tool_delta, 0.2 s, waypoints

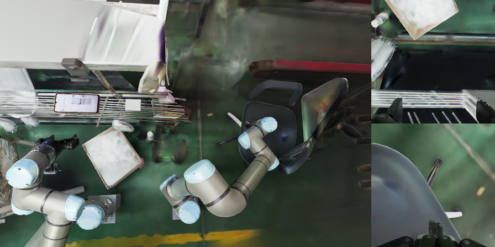R 549 1292 234, 8 99 9, -70 0 71, 1. L -411 983 132, -1 86 50, -100 0 -1, 87. Camera 1800, 11 97 20, 99 -11 0

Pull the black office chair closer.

R469476579502507514499
